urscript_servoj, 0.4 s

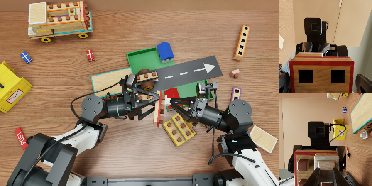R joints 9 59 17 32 -57 82, 243 -72 215, 41 91 -8, -4 -8 -100, 17. L joints -23 91 24 77 61 -102, 243 -16 228, 10 -99 9, 5 9 99, 78. Camera 31 40 899, 34 -1 -94, -2 -100 0
servoj([0.1490, 1.0225, 0.2910, 0.5557, -1.0005, 1.4398]) # right
rq_move(209) # right
servoj([-0.4003, 1.5833, 0.4182, 1.3354, 1.0597, -1.7878]) # left
rq_move(42) # left

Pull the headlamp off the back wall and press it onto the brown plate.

rq_move(255) # right
servoj([-0.4036, 1.5904, 0.4219, 1.3183, 1.0290, -1.7731]) # left
rq_move(40) # left
